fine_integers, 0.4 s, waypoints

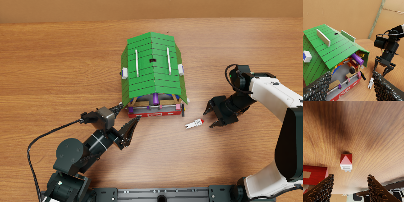R 260 -181 57, -17 46 -87, -95 -32 2, 45. L 237 97 238, 74 -67 -8, -64 -73 24, 59. Camera 67 33 789, 35 0 -94, -2 -100 0
25995,-18138,5699,-22719,16323,6062,4476,23693,9685,23833,18772,-4710,15679,5937

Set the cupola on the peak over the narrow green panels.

26835,-17477,5387,-22462,16396,6196,4426,23687,9690,23766,18786,-4707,15667,5980
